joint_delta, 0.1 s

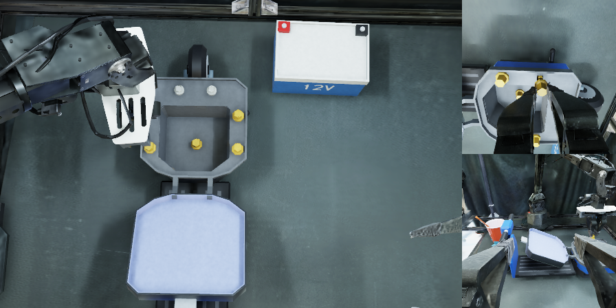R joints -1 -56 68 1 -15 -1, -1 -170 308, 1 100 4, 100 -1 1, 69. L joints 35 9 10 0 70 -151, 220 144 120, 0 0 -100, 100 10 0, 11. Camera 9 18 883, 19 1 -98, 2 -100 -1

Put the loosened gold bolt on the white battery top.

L498497493501510497489
